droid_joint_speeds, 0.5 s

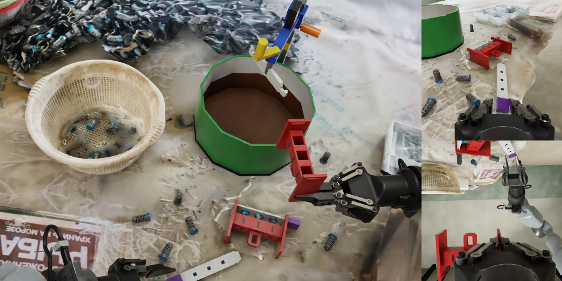R joints 4 17 -69 101 -105 -29 57, 345 -64 202, -4 100 0, -100 -4 0, 5. L joints 73 -13 1 -120 -36 1 23, 288 112 11, 29 -80 -52, -94 -34 1, 31. Camera 9 197 851, 55 -17 -82, -9 -99 14

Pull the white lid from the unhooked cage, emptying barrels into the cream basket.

[0.00, 0.00, 0.00, 0.00, 0.00, 0.00, 0.00, 1.00, 0.05, 0.24, -0.07, -0.12, -0.18, -0.07, -0.07, 0.64]
